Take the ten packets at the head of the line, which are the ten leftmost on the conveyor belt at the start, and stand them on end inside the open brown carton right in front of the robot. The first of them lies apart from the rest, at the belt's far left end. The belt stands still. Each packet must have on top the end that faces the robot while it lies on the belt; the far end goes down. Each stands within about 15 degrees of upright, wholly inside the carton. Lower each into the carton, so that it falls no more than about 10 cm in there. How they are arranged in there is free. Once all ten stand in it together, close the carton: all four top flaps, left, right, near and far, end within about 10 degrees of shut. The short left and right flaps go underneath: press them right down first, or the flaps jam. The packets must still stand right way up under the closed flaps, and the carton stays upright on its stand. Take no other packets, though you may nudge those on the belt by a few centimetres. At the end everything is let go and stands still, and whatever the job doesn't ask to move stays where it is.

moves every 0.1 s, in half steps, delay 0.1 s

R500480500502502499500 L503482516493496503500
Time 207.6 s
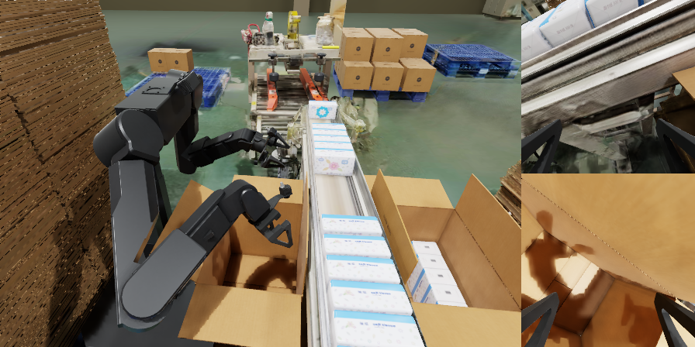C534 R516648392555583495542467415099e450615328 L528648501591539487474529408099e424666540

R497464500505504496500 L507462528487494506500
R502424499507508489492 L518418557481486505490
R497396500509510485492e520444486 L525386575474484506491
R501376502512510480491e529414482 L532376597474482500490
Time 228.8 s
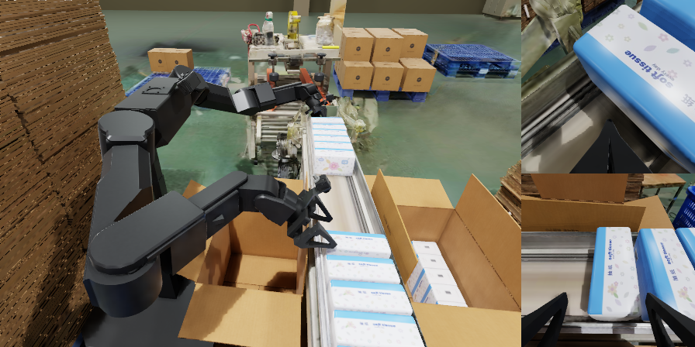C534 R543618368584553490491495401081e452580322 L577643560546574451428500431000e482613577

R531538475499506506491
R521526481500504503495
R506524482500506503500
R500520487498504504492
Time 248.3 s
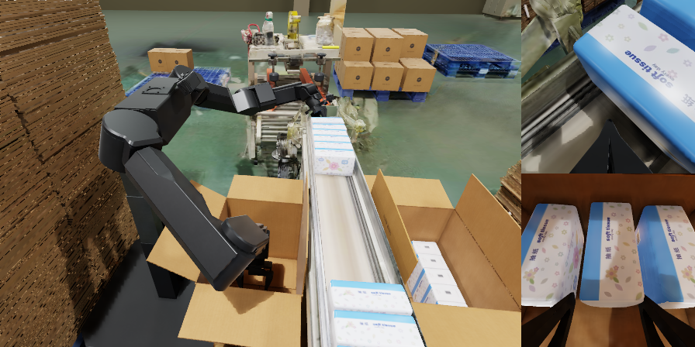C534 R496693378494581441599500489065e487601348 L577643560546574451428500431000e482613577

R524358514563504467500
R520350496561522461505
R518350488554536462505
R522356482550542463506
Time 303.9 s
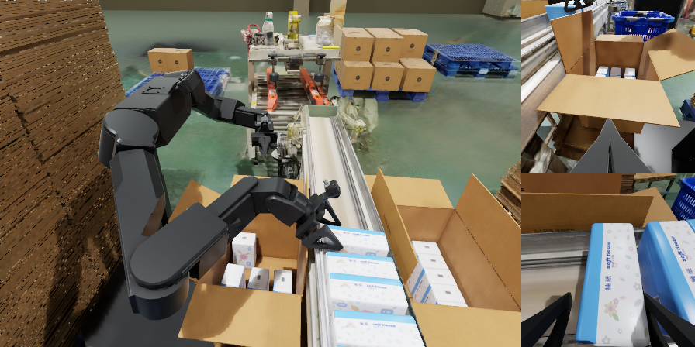C534 R548623370582554482482495402070e461592326 L506641489502526403400500498000e452624586

R505506493500504500460
R505502493500502500460
R503484495500502503460
R507460492498502501460
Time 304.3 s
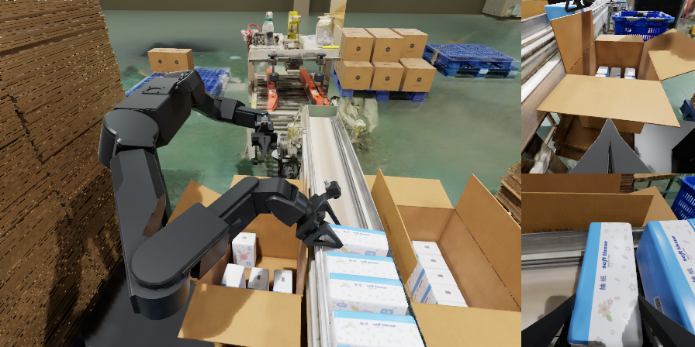C534 R548623370582554482481495402056e461593326 L506641489502526403400500498000e452624586

R509420495499500498460e503464497
R511386494e503452497
R506362501501498494490
R499354508499492496490
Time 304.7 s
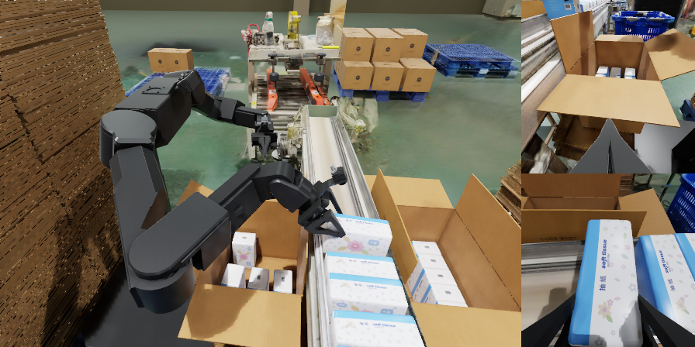C534 R548612370578560482482494402056e462586326 L506641489502526403400500498000e452624586

R464394542497476505490
R431436571496460514490
R411464587495452519490
R409460588495452519490
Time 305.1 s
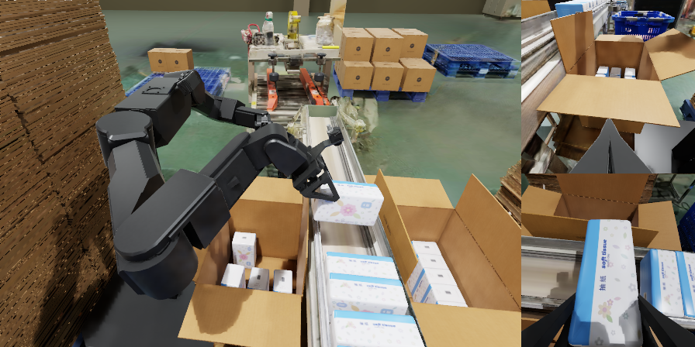C534 R543597378575566494499492400056e460576325 L506641489502526403400500498000e452624586

R414454587495452517490
R414456587495452517490
R414472590495456522490e515450516
R414484597493458526490e534442526
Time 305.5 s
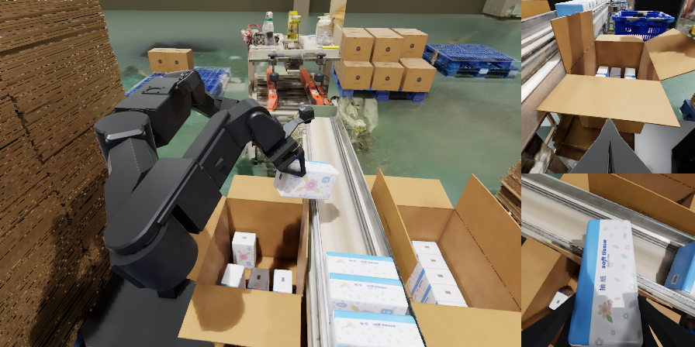C534 R524593395558580515533494406056e458572325 L506641489502526403400500498000e452624586

R419524578484472534490
R426566565481488546490
R444596542476504547490
R464602522474514541490e573468562
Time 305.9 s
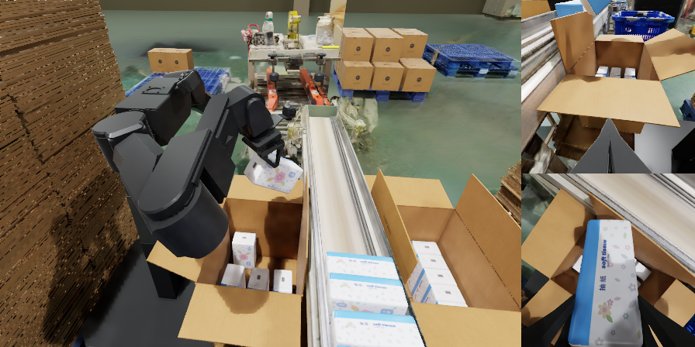C534 R508597411529594518550501413056e469563332 L506641489502526403400500498000e452624586

R477584500480516532490e545470546
R491556495485512520490
R499522496492508506490
R503506500
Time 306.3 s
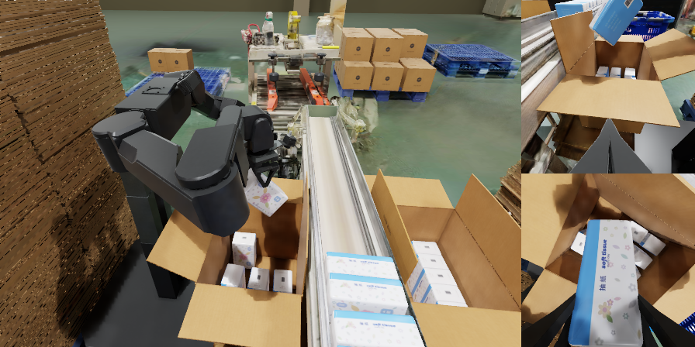C534 R502615414506600503541500409056e481559342 L506641489502526403400500498000e452624586

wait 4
R503498497
R503498497
R502498499
R502496499
hold
hold
hold
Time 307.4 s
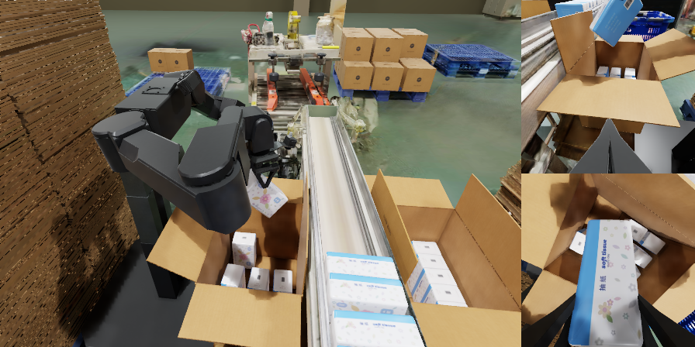C534 R502616414506600502540499408056e482559342 L506641489502526403400500498000e452624586

hold
R496524498505508509490
R489546496509516518490
R475590492518530535490
R467618488524538545490e486604467
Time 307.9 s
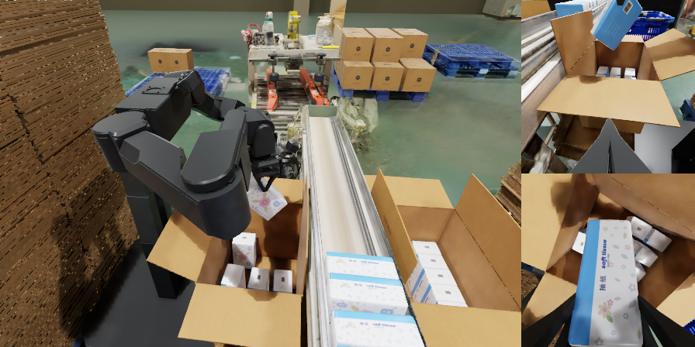C534 R502621414500600505533505406056e482564341 L506641489502526403400500498000e452624586

R464630488526542551490e473616463
R472626481523544548490
R470632488518540547490
R470632488508534542490
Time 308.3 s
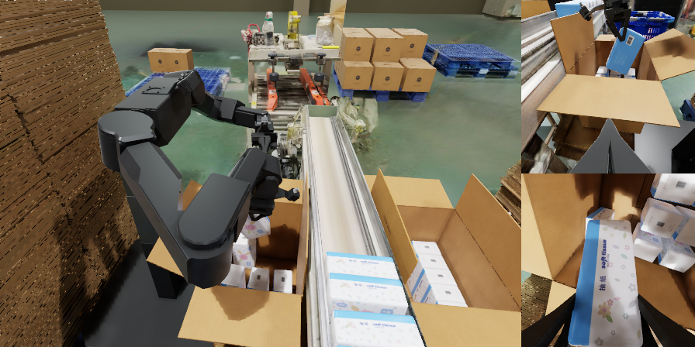C534 R496646412473593526501527404056e478586336 L506641489502526403400500498000e452624586

R477620503492518532490
R479618512480506526490e535580546
R477612532478496523490e552578568
R469610541480498524490
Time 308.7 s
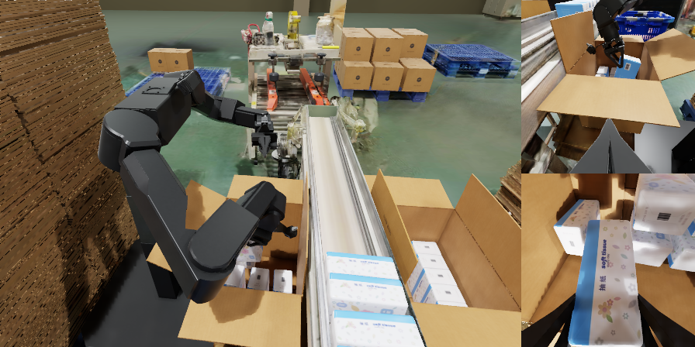C534 R494666410462589524485519403056e479600339 L506641489502526403400500498000e452624586

R470606529479498519490
R477602526483500517490
R478590518489502512490
R480580511495500509490
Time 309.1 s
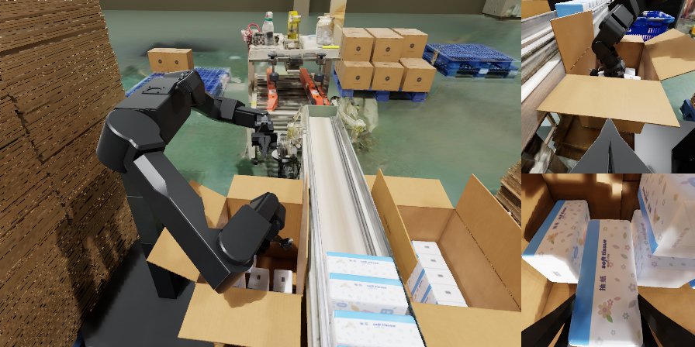C534 R491685416452587512485505401056e487613352 L506641489502526403400500498000e452624586

R481556502498500507490
R486542501
R485522507
R483512508
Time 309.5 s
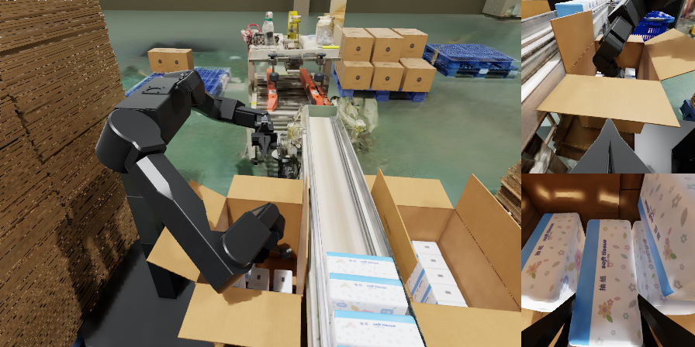C534 R490697416450586510483502401056e487619356 L506641489502526403400500498000e452624586

R485508510
R485506510
R485506510
R485506507
R488506507
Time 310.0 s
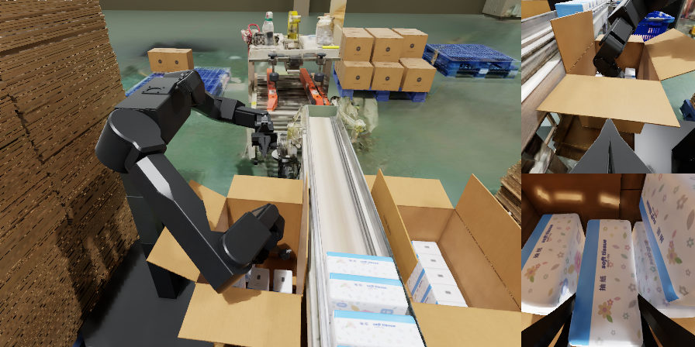C534 R490697417450586510483502401056e487619356 L506641489502526403400500498000e452624586

R493504503
R497502503
hold
hold
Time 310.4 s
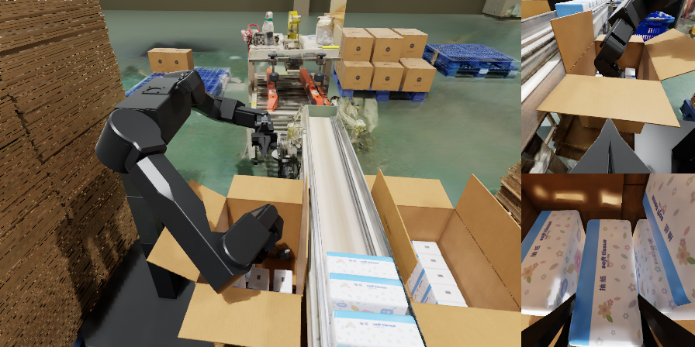C534 R489698418449586510484502401056e487620356 L506641489502526403400500498000e452624586

hold
R498498501501500502514
R500498500500500500512
R500480497500500500510
R498460501
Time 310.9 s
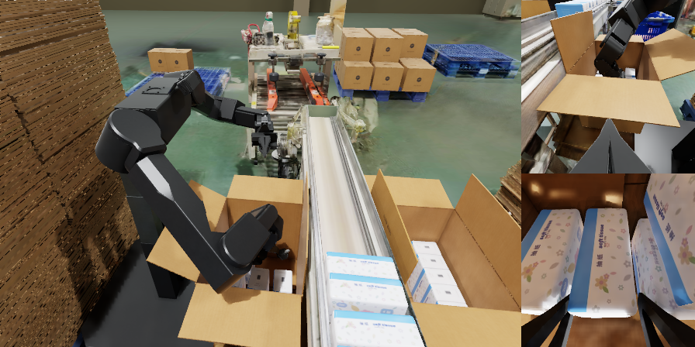C534 R488698418449585510484502401065e487620356 L506641489502526403400500498000e452624586

R506424495503500495500
R515390490510500490500
R532366469521500475500
R536362455528500465500
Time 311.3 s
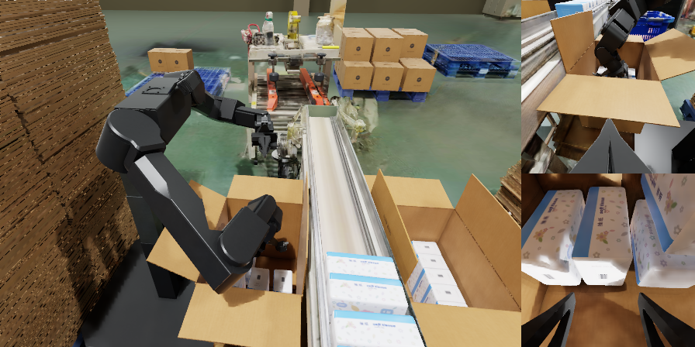C534 R487688418448584511484503401065e487616353 L506641489502526403400500498000e452624586

R531364439523500458505
R534368434517496451505
R537368431510492446505
R538372423502492442500
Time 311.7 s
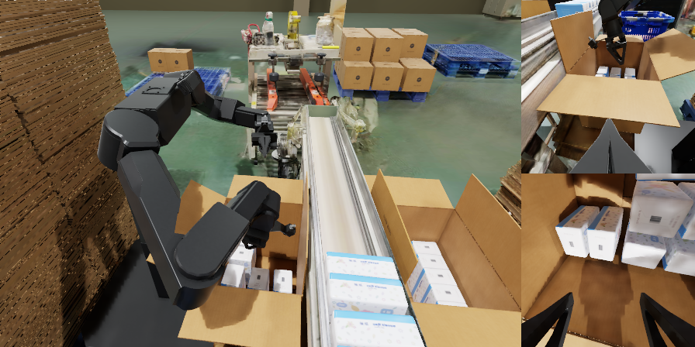C534 R494661405474593525489523403069e471598333 L506641489502526403400500498000e452624586

R534376421499492442506
R531378421499494442505
R539382417495496440505
R546384414494500438500
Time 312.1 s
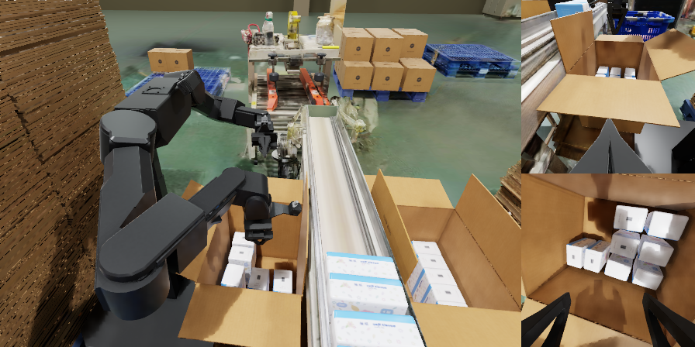C534 R502639390510596525505525403075e451583322 L506641489502526403400500498000e452624586

R565398414491504438506
R577410407487512439506
R591432412483520444500
R607446406480526444500
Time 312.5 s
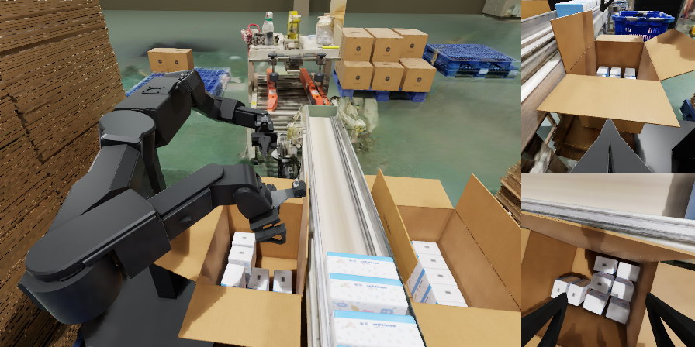C534 R516621375550585517512513402081e435577318 L506641489502526403400500498000e452624586

R610468416483528450500
R608486423482530455500
R582510452486522473500
R558514466492514483500
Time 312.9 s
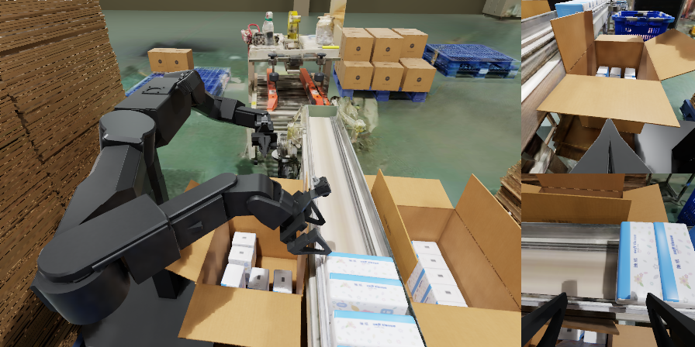C534 R538613359580560494495498400082e438579318 L506641489502526403400500498000e452624586

R527524476494508489500e515526503
R505544483499506498500e503528500
R496538508
R498520522
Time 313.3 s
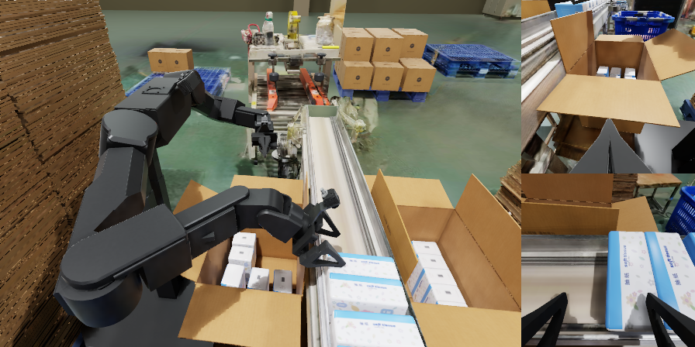C534 R544617355584553488489495401082e443583319 L506641489502526403400500498000e452624586

R498522535
R495522542501496504500
R495520548502494506500
R494518553501492507500
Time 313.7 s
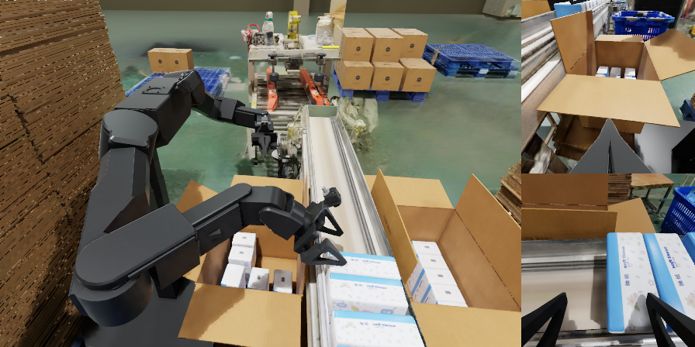C534 R545617357584552484484495401082e447585320 L506641489502526403400500498000e452624586

R494500543501492507500
R496482537502492506500
R466476489501502502500
R436476449500510500500
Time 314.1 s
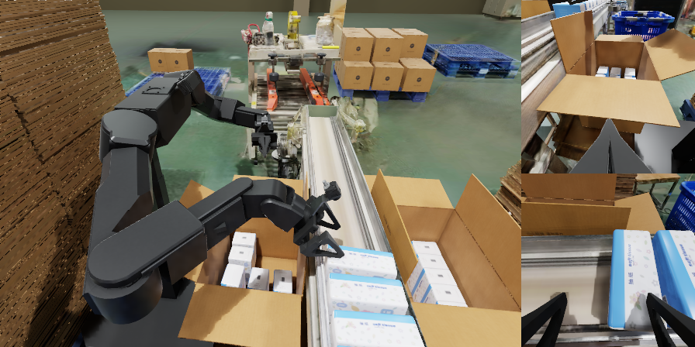C534 R545617361582555486486495401082e450585321 L506641489502526403400500498000e452624586

R443478448499510498500
R475480472499506496500
R499492511
R498496514
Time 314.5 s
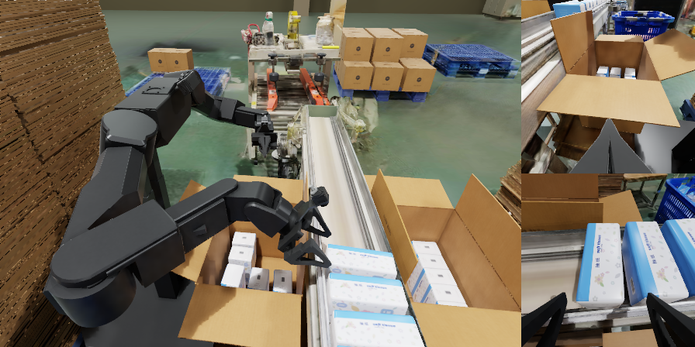C534 R537615353581555481480494402082e440582318 L506641489502526403400500498000e452624586

R498494510
R498494510
R498496507
R498498504
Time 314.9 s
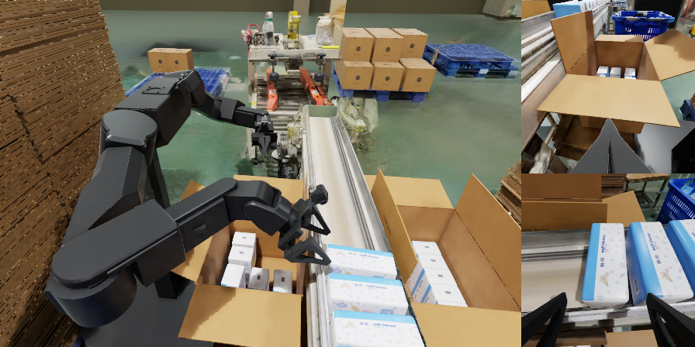C534 R537614354582555482482495402082e441582318 L506641489502526403400500498000e452624586

hold
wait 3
R503506500500504500500
R506512501500506500500
R517526505
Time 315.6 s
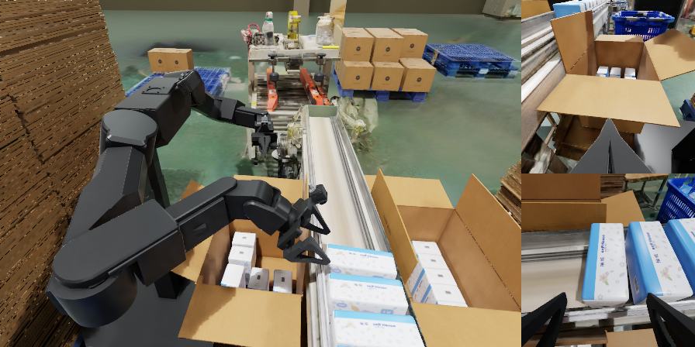C534 R537614355581555481480496402082e441582319 L506641489502526403400500498000e452624586

R526534497
R531540485
R537538475498506504500
R534532475498506504490
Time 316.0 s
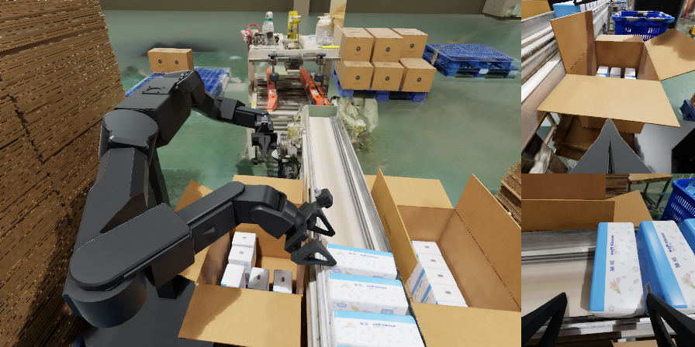C534 R542619356582554482482496402082e445585320 L506641489502526403400500498000e452624586

R532530479500504503490
R521522481498504501494
R509516482
R506508488498502501492
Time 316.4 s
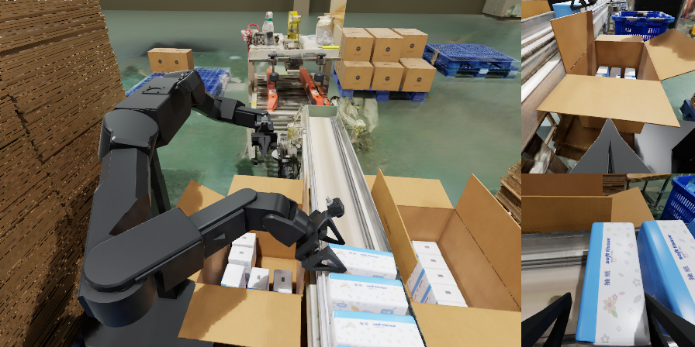C534 R546622354582554482481496402072e448587320 L506641489502526403400500498000e452624586

R504508489498502501492
R503506487498504501460
R501506489500504503460
R504482492498502501460
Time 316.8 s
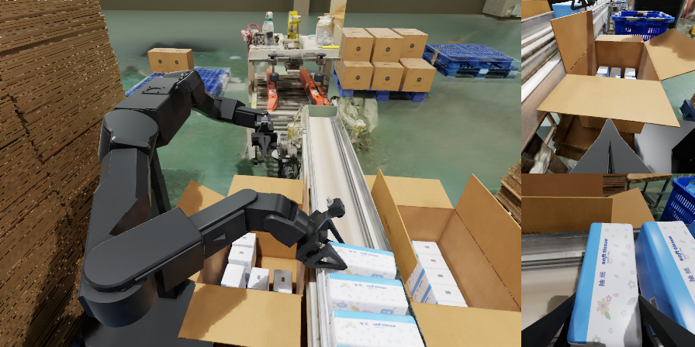C534 R547622354582554482481496402056e448586320 L506641489502526403400500498000e452624586

R505456491498502501460
R508414491500502500460
R512370493
R498352501490488488490
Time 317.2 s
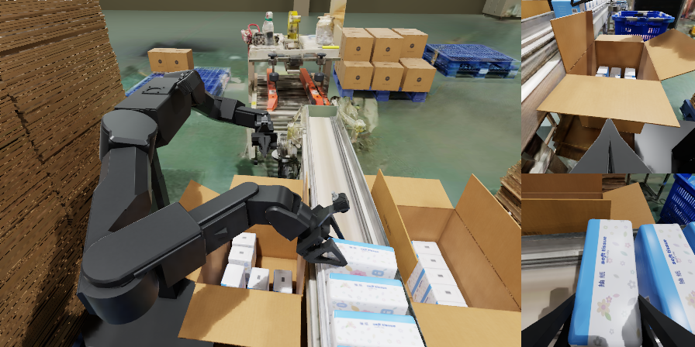C534 R546616354578560482481495402056e448583320 L506641489502526403400500498000e452624586

R480358511483476485490
R439412516476462486490
R411448533468446482490
R393480543466440489490
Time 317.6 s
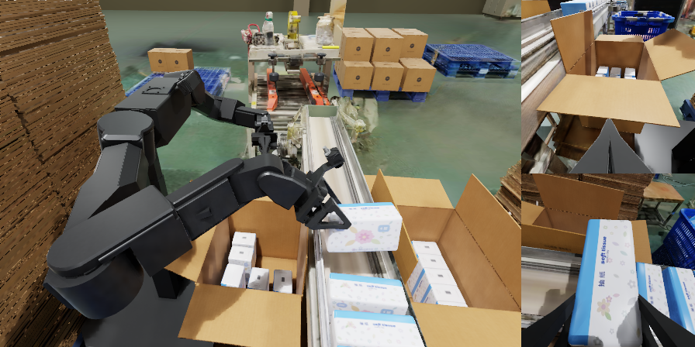C534 R541596359585552495505483402056e438576319 L506641489502526403400500498000e452624586

R397484544466442489490
R401486544464442488490
R401486546464440488490
R411492543464444488490
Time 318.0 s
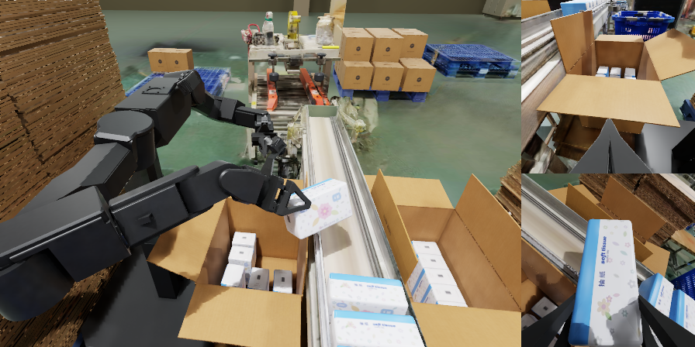C534 R521596370584550524547458422056e416572317 L506641489502526403400500498000e452624586

R422492547465444482490
R437502556465444479490
R447514561462444479490
R461532570464442478490
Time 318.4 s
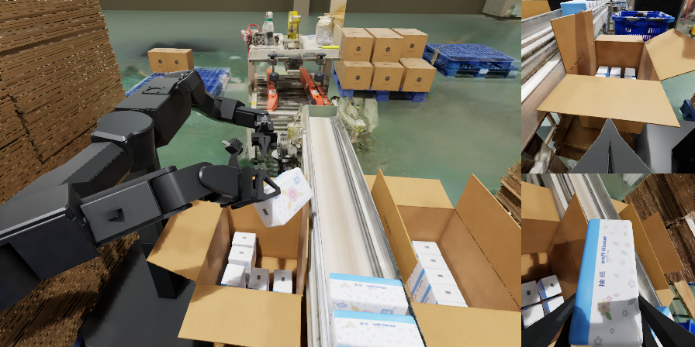C534 R507599380575551543566439457056e406571319 L506641489502526403400500498000e452624586

R472544577464442475490
R485566589467442478490
R490580596469444481490
R492568579477456488490
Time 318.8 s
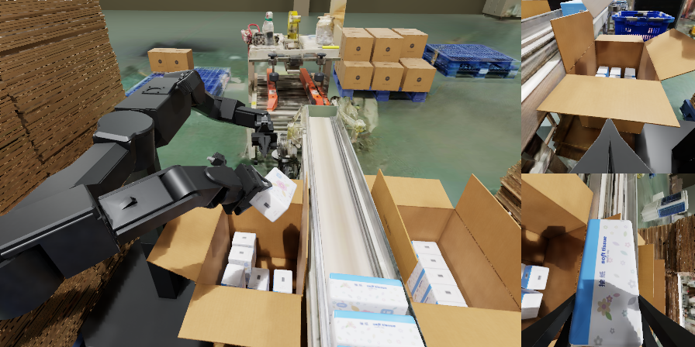C534 R504610394563553557559420509056e415572317 L506641489502526403400500498000e452624586

R492548560485468491490
R494520531492484493490
R494506515
R495496507
